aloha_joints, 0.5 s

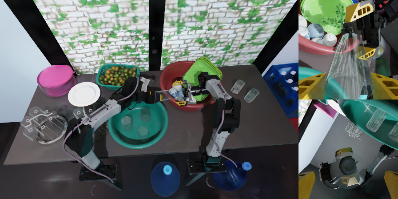R joints -3 107 86 -70 -77 55, 354 -166 241, 5 97 -22, -83 -8 -56, 93. L joints -37 96 77 -10 36 -25, 327 -55 266, 22 -89 -40, -65 -44 62, 55. Camera -197 4 995, 57 -1 -82, -6 -100 -3
[-0.638, 1.672, 1.342, -0.179, 0.630, -0.436, 0.58, -0.051, 1.861, 1.503, -1.219, -1.347, 0.959, 0.99]

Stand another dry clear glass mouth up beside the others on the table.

[-0.638, 1.672, 1.346, -0.179, 0.630, -0.436, 0.16, 0.003, 1.799, 1.429, -1.011, -1.334, 1.149, 0.91]
